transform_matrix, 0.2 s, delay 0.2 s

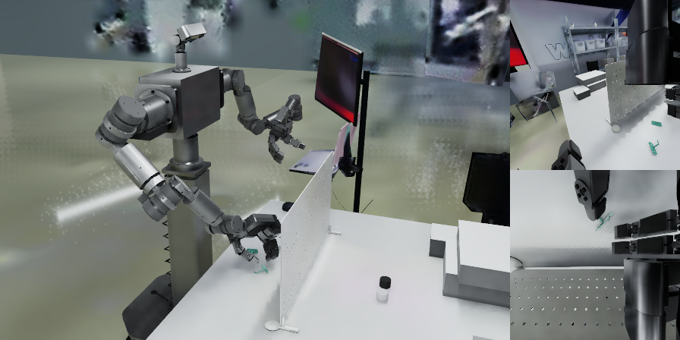R 361 -104 53, 52 -39 -76, -76 -61 -20, 43, tips -107 -46 146, -119 -89 147, -97 -108 148, -51 -80 42, -35 -101 42. L 338 444 340, 92 0 -39, 14 -94 32, 168, tips -105 4 160, -204 187 112, -181 211 113, -47 84 40, -29 104 40. Camera 898 -1679 1015, -32 88 -34, 94 34 0
right matrix: 0.385 -0.765 0.517 0.361 -0.688 -0.611 -0.392 -0.104 0.615 -0.205 -0.761 0.053; gripper: 0.043; thumb: -0.107 -0.046 0.146; index: -0.119 -0.089 0.147; middle: -0.097 -0.108 0.148; ring: -0.051 -0.080 0.042; little: -0.035 -0.101 0.042
left matrix: 0.361 0.135 0.923 0.338 0.346 -0.938 0.002 0.444 0.866 0.319 -0.386 0.340; gripper: 0.168; thumb: -0.105 0.004 0.160; index: -0.204 0.187 0.112; middle: -0.181 0.211 0.113; ring: -0.047 0.084 0.040; little: -0.029 0.104 0.040

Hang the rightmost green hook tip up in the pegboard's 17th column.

right matrix: 0.392 -0.732 0.558 0.365 -0.660 -0.646 -0.383 -0.102 0.641 -0.218 -0.736 0.051; gripper: 0.040; little: -0.035 -0.101 0.041
left index: -0.203 0.186 0.113; middle: -0.181 0.211 0.114; little: -0.029 0.104 0.039
